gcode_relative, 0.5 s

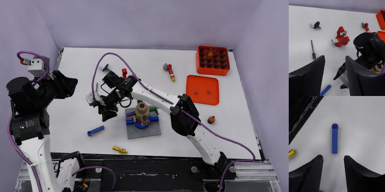R 218 208 136, -42 71 -57, 86 51 0, 34. L 250 283 378, 93 -27 -24, -19 -93 30, 35. Camera -166 15 965, 51 0 -86, 0 -100 0

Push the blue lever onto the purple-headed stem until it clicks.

T1 G91 G1 X0.0 Y0.0 Z0.0 A0.0 B0.0 C0.0 S35.0
T2 G91 G1 X-13.3 Y4.7 Z-37.5 A-11.8 B12.5 C6.1 S34.8
